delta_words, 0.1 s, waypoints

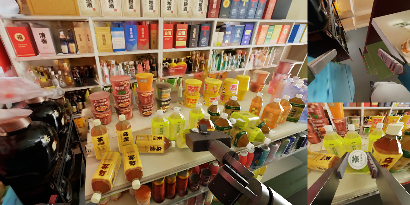R 187 419 534, -13 32 94, 99 0 14, 30. L -455 764 417, -5 68 73, 100 2 5, 78. Base. Camera 604, 0 46 89, 100 0 0

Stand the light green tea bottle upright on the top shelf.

R left 7 up 20 away 21 tipaway 1 ccw 1 close 30 L right 1 tipaway 0 close 1 B500500501
